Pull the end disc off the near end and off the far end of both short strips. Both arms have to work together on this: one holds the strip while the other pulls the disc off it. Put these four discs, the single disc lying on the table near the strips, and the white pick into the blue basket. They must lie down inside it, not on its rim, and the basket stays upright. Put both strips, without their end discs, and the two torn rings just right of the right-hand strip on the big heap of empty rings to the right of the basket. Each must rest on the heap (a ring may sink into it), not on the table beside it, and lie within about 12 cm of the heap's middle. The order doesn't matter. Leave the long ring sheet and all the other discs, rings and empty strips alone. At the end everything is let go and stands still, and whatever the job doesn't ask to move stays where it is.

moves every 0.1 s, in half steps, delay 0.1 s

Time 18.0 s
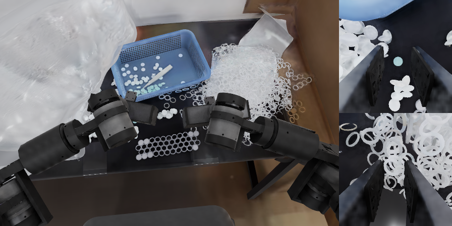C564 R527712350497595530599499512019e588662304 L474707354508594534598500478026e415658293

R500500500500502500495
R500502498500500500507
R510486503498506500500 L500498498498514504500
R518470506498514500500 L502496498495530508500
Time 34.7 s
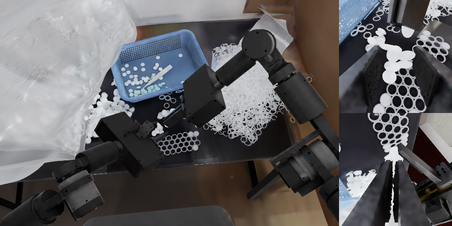C564 R498694341430563467503456410001e583657308 L494700339556563554567505426030e404686263

hold
hold
hold
R505498510508496501500
R510496523518494500500
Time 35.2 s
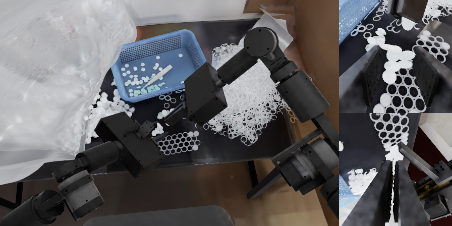C564 R498692342430563467504457410001e584656309 L494700339556563554567505426030e405686263

R512492541536486499500 L492496497489494493490
R515490554550478500500 L487494493479488486490e526506482
R515490560556472497500 L483490492460474476490e541502490
R513490561563470494500 L483486492441464469490
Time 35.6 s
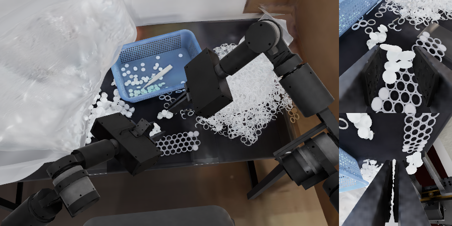C564 R501691351434572478517486402001e584652311 L491699338556566550572490432030e408686262

R511492561563466492500 L488484505433458468490
R509496557561464487500 L493486511429454468490
R509496557560464483500 L498486518428450472490e527460557
R509498557560462481500 L506488521426450475490e514454566
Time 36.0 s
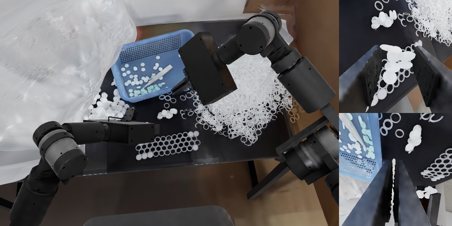C564 R504689362442581496539524411001e584649312 L489697339559573535581449469030e419683265

R507500559558460477500 L508492523429450482490
R505504559555458473500 L510498521427448485490
R505510559553458471500 L514500521427448489490e490440567
R505514559551460468500 L516504522428446494490e484436567
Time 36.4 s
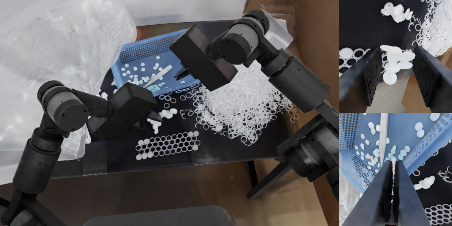C564 R506690377456588520573548451001e582645314 L491697343560579513568441544030e423671279

R507526559545462466500 L516506520440454497490
R507534559541462464500 L519510516448462499490
R504546551526476474500 L517510510464474501490e489456535
R504556543513488487500 L511506507480484500490
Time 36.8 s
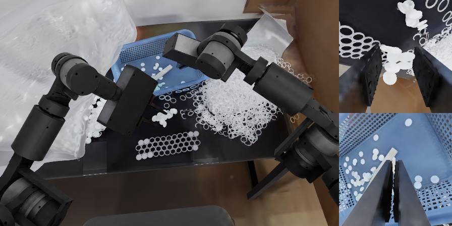C564 R507695388469587537592538487001e578643313 L494699347560580498546467582030e422660290

R502544524507494495500 L506504503492492501490
R499532508
R500516502 Le477494510
R500504500 Le477494510
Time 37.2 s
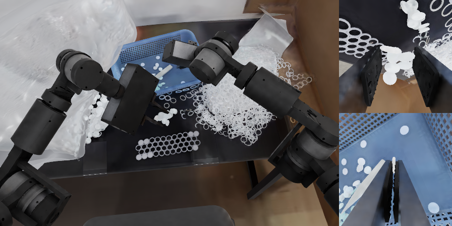C564 R508705394472587541594533494001e574644312 L495700347560580495540475588030e421656292

hold
hold
hold
hold
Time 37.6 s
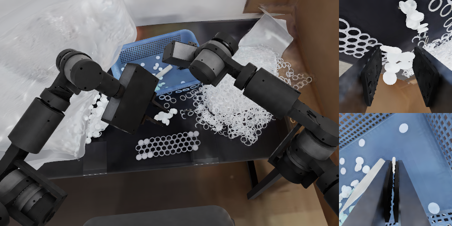C564 R508705394472587541594533494001e574644312 L495700347560580496540475588030e419656293

hold
hold
hold
hold
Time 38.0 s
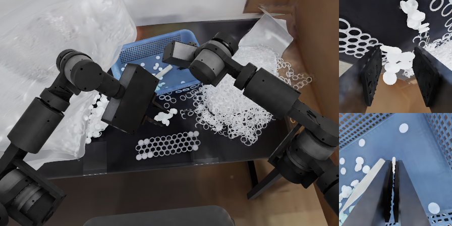C564 R508705394472587541594533494002e574644312 L495700347560580495540475588030e418656293

R500500500500500500516
R500500500500500500516
R500500500500500500505
hold
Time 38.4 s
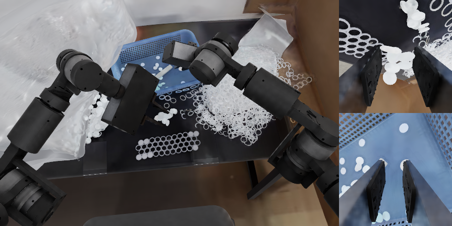C564 R508705394472587541594533494017e574644312 L495700347560580495540475588030e418656293

hold
hold
R502482498
R503466494
R504442476500500500505
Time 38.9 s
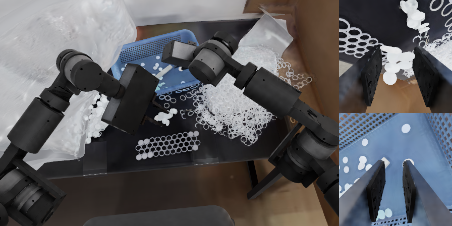C564 R508704394472587541594533495017e574644312 L495700347560580495540475588030e418656293

R506420458500500500505
R502426432500500500507
R502440410500500500505
R499462398502498504506
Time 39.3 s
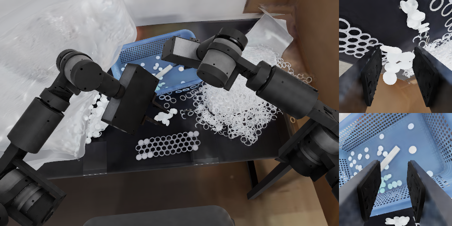C564 R508688382472587541594533495026e581644313 L495700347560580495540475588030e418656293

R497480393505498507505e520564474
R496498391509496511505e520582458
R489508393511494517500
R489518401511492517500
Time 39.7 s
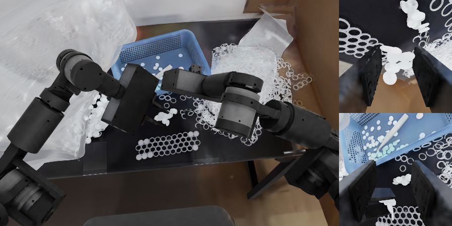C564 R506683358464582545591541499034e587657307 L495700347560580495540475588030e418656293

R488524405513492517500
R490530431511494515500
R484530450507494511500
R485528483504498504500
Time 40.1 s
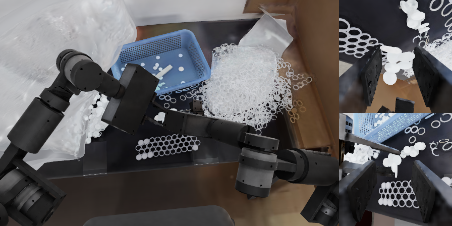C564 R503688342453574549587550507034e594670297 L495700347560580495540475588030e418656293

R487524507
R493512507
Re495506491
Re497506494
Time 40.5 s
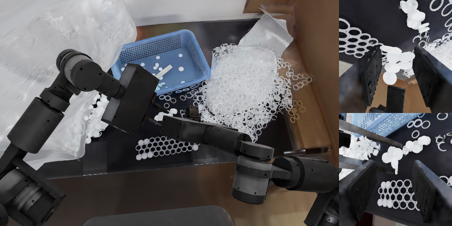C564 R501692341451572550585551509034e595673294 L495700347560580495540475588030e418656293

hold
hold
hold
R496510502496502502484
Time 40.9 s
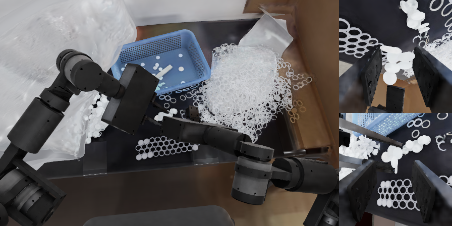C564 R501692340451572550585551509034e595673293 L495700347560580495540475588030e418656293

R492522503494502503484
R490520505496500502490
R489516507498500500494
R491512507
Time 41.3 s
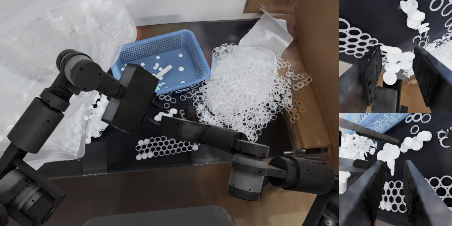C564 R500696342451573548585552507017e595674293 L495700347560580495540475588030e418656293

R493510507
R496506504
hold
hold
